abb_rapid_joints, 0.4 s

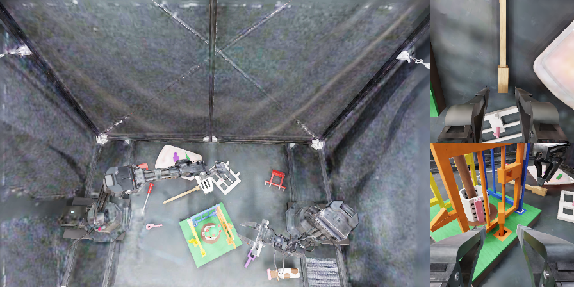R joints 45 8 66 70 -70 -14, -48 -141 90, 36 90 -26, 93 -38 -2, 37. L joints 22 27 -3 1 65 -5, 167 36 50, 0 0 -100, 91 42 0, 37. Camera -197 -1 1249, 44 -2 -90, 2 -100 3
T_ROB_R: MoveAbsJ [44.5,7.9,66.4,70.2,-69.8,-14.2], vmax, fine, tool0;
T_ROB_R: g_MoveTo 36.9;
T_ROB_L: MoveAbsJ [21.9,27.2,-3.0,0.9,64.9,-4.7], vmax, fine, tool0;
T_ROB_L: g_MoveTo 36.7;

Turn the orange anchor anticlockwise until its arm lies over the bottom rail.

T_ROB_R: MoveAbsJ [44.1,9.0,65.9,69.6,-70.3,-14.0], vmax, fine, tool0;
T_ROB_L: g_MoveTo 37.3;
